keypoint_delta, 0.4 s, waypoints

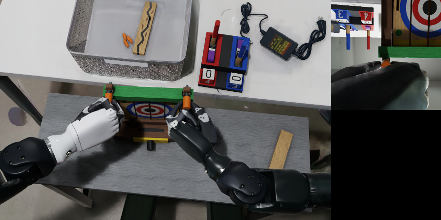R 46 729 295, 2 33 94, -100 1 2, 15, tips -29 90 166, -31 131 175, -32 98 117, -51 101 113, -69 103 108. L -123 730 302, 10 33 94, 99 0 -10, 15, tips -12 101 167, -14 138 177, 0 104 118, 20 108 119, 38 109 119. Camera 875, 0 93 36, 100 0 0

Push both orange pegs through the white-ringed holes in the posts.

R500500511485498500515498500i500500500 L502500510486501501515501498i500500500r500500500
